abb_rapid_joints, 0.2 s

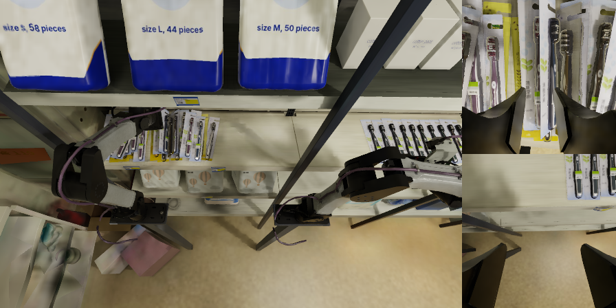R joints -94 93 87 -88 -55 -95, 99 -591 228, 82 -2 -58, -2 -100 0, 87. L joints -9 80 49 -16 -10 -10, 351 279 109, 68 7 -73, 9 -100 -1, 34. Camera -197 -26 898, 46 -1 -89, 1 -100 2
T_ROB_R: MoveAbsJ [-94.1,92.9,87.5,-88.4,-54.7,-95.1], vmax, fine, tool0;
T_ROB_R: g_MoveTo 87.0;
T_ROB_L: MoveAbsJ [-8.9,80.5,48.6,-16.5,-9.9,-10.1], vmax, fine, tool0;
T_ROB_L: g_MoveTo 33.6;

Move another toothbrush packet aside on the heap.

T_ROB_L: MoveAbsJ [-0.4,78.4,47.9,-15.3,-2.3,-1.9], vmax, fine, tool0;
